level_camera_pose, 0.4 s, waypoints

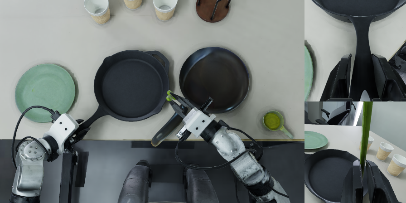R 25 686 151, -73 8 68, 64 -26 72, 6. L -210 800 100, 52 70 50, 69 0 -73, 25. Camera 865, -3 98 20, 100 3 0
R506672288427508568564474572006 L447700275552570550569500427025

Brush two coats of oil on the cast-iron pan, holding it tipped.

R493672292423508564560472575000 L447700275552570550569500428000
